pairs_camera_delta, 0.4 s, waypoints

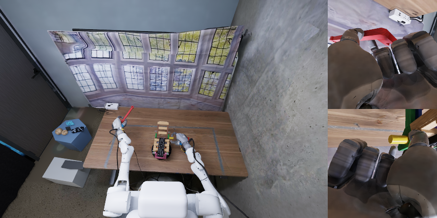R 74 271 1271, -54 32 78, -21 85 -49, 38, tips -55 -145 233, -51 -190 233, -23 -147 130, -4 -151 127, 16 -156 123. L -370 91 1312, 16 -9 98, -89 -44 10, 12, tips -64 155 220, -65 177 221, -30 149 127, -9 149 125, 11 154 120. Camera 1293, 1 -65 -76

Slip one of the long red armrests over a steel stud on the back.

R: position x=+0 y=+0 z=+0 rotation rx=+0.0 ry=-0.1 rz=+0.0 grip=+3 thumb thumb_x=+0 thumb_y=+0 thumb_z=+0 index index_x=+0 index_y=+0 index_z=+0 ring ring_x=+0 ring_y=+0 ring_z=+0 | L: position x=+17 y=-46 z=-30 rotation rx=+4.9 ry=+2.2 rz=+5.4 grip=-12 thumb thumb_x=+0 thumb_y=+0 thumb_z=+0 index index_x=+0 index_y=-1 index_z=+0
